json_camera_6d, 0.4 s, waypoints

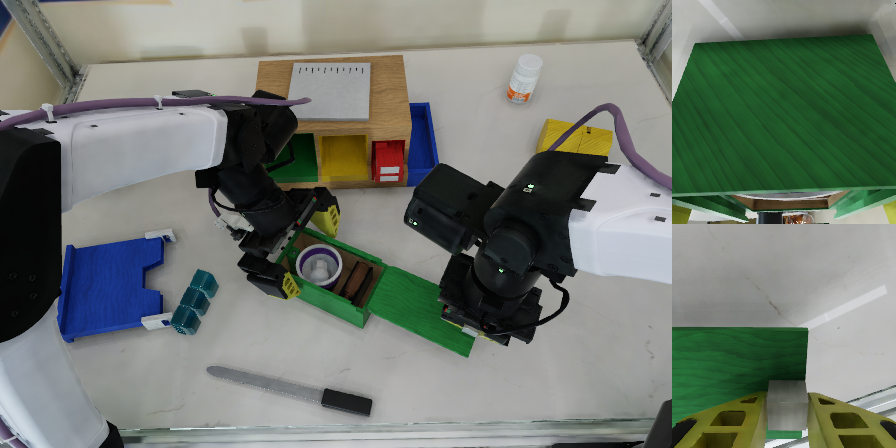R 163 120 554, 4 54 84, 89 37 -28, 18. L -32 49 639, 49 64 59, 48 -76 43, 92. Camera 619, -5 -54 -84
{"right": {"position": [0.163, 0.120, 0.554], "rotation": [0.463, -0.754, 0.467, 0.886, 0.370, -0.280], "gripper": 0.018}, "left": {"position": [-0.032, 0.049, 0.639], "rotation": [-0.725, -0.067, 0.685, 0.480, -0.763, 0.434], "gripper": 0.092}}

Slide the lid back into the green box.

{"right": {"position": [0.163, 0.120, 0.554], "rotation": [0.463, -0.754, 0.466, 0.885, 0.371, -0.280], "gripper": 0.000}, "left": {"position": [-0.029, 0.059, 0.655], "rotation": [-0.740, -0.047, 0.670, 0.465, -0.756, 0.461], "gripper": 0.093}}
